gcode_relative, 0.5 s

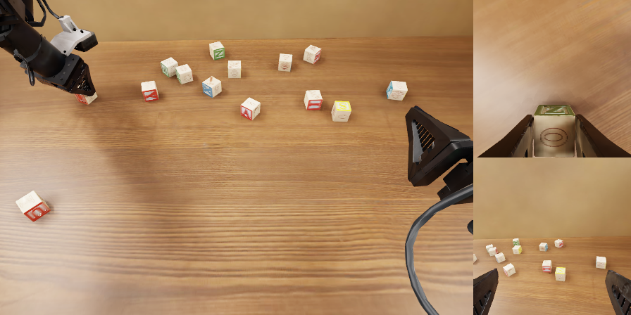R 243 -236 210, 99 13 1, 13 -99 -9, 91. L 535 331 30, 36 -19 -91, -44 -90 1, 30. Camera 10 9 442, 62 -1 -79, -2 -100 -1

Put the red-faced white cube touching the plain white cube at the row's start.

T2 G91 G1 X-26.5 Y-32.2 Z71.6 A1.5 B-1.6 C-10.6 S17.8
